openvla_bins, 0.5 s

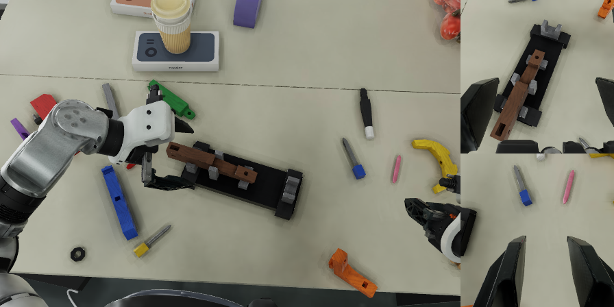R 289 78 590, -14 -33 93, 96 17 21, 31. L -61 4 575, 80 21 56, 5 91 -41, 81. Camera 683, 0 -41 -91

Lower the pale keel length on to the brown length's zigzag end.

178 145 130 97 161 183 100 128 128 128 128 128 128 255
